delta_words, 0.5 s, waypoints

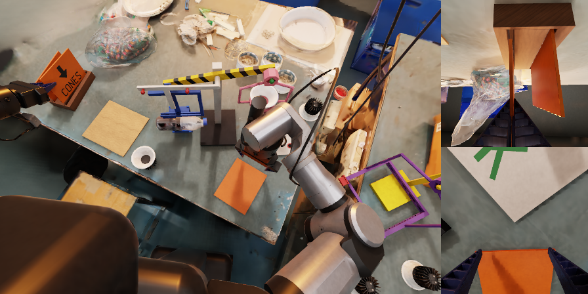R 122 734 217, 4 100 5, 84 -1 -54, 91. L -592 639 475, 22 62 75, -96 0 28, 4. Camera 762, 0 94 35, 100 0 0

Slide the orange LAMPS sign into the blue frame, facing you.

R right 0 tipaway 0 open 1 L down 12 away 1 tipaway 2 close 4
